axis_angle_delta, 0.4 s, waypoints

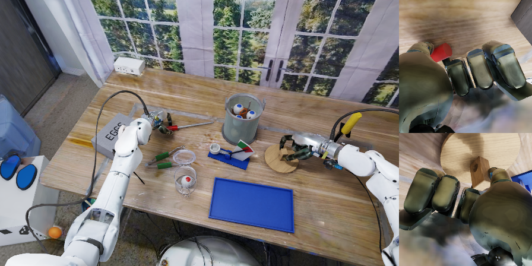R 622 -201 48, -10 46 -88, -98 -22 0, 25, tips -31 -148 240, -31 -186 242, -13 -141 144, 13 -141 142, 25 -150 134. L 684 268 10, 12 -28 -95, 90 43 -1, 19, tips -34 152 235, -35 184 235, -10 148 141, 10 148 135, 28 157 124. Camera 38 19 895, 59 11 -80, 19 -98 0

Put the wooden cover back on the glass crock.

right position: 0.1 -0.1 1.6; gripper: 0.0; index: 0.0 0.0 0.0; ring: 0.0 0.0 0.0; little: 0.0 0.0 0.0
left position: 0.0 0.0 0.0; gripper: 0.0; thumb: 0.0 0.0 0.0
